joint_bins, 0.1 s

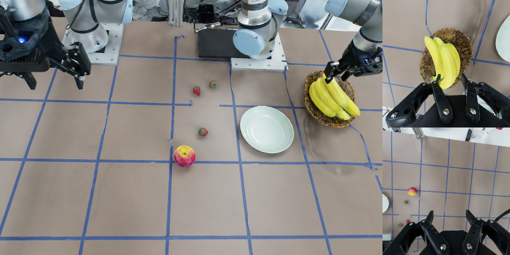R joints 93 -85 80 -89 -94 -3, 537 -235 377, 5 -5 -100, 10 -99 5, 88. L joints -34 -74 -135 -58 94 48, 277 590 138, -5 8 -100, 15 -98 -9, 58. Camera 869 13 802, -49 6 -87, 1 100 6

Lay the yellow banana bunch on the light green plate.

128 128 128 128 128 128 255 128 127 127 130 128 128 168
